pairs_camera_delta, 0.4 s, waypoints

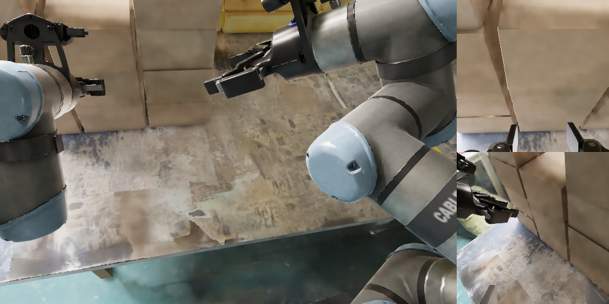R -15 -125 512, -81 10 58, 42 -59 69, 88. L -293 -124 589, -22 -24 94, 97 -8 21, 53. Camera 754, 13 -51 -85

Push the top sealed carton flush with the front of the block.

R: position x=+0 y=+1 z=+1 rotation rx=+0.5 ry=+0.1 rz=+0.1 | L: position x=-9 y=+18 z=-27 rotation rx=-0.1 ry=+0.4 rz=+0.7 grip=+34
